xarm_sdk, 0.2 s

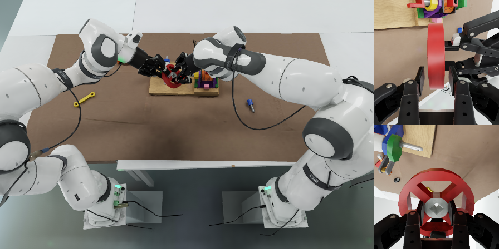R 437 79 225, 4 71 -70, -97 -12 -19, 38. L 426 115 250, -3 -70 -72, -6 -71 70, 38. Camera -179 1 1049, 42 2 -91, 0 -100 -2
right.set_servo_cartesian([436.9, 79.3, 224.8, -165.3, 43.2, -72.5])
right.set_gripper_position(371)
left.set_servo_cartesian([426.2, 115.4, 250.4, 135.7, -1.1, -3.9])
left.set_gripper_position(362)

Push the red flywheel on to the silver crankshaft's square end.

right.set_servo_cartesian([436.8, 79.5, 224.8, -165.4, 43.3, -72.6])
right.set_gripper_position(4)
left.set_servo_cartesian([426.7, 116.4, 252.3, 135.2, -0.8, -3.8])
left.set_gripper_position(4)
